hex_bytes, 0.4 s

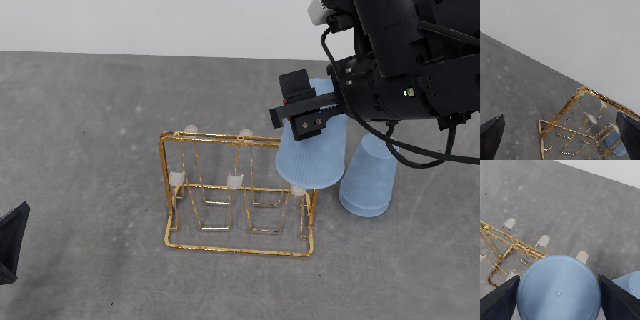R 84 307 384, -30 65 70, 92 0 40, 60. L -255 392 283, 33 9 94, 79 -57 -23, 88. Camera 604, 0 72 69, 100 0 0

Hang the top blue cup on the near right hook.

7E978E80E800800800A7C800800800800800800000
